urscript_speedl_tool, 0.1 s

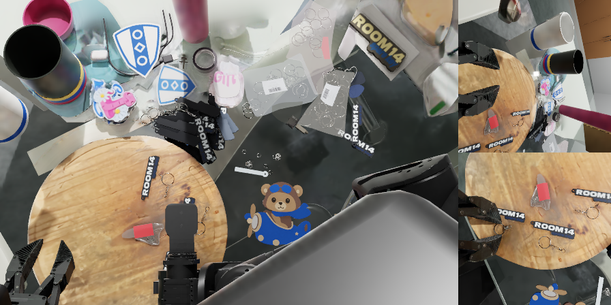R -81 936 -66, -7 100 0, 100 7 3, 24. L -299 848 -2, 4 67 74, 100 0 -6, 32. Camera 972, 0 98 18, 100 0 0

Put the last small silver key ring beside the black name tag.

speedl(in_tool([-0.006, 0.005, 0.004, -0.02, -0.02, -0.01]), a=5) # right
rq_move(202) # right
speedl(in_tool([0.000, 0.000, 0.000, 0.00, 0.00, 0.00]), a=5) # left
rq_move(163) # left
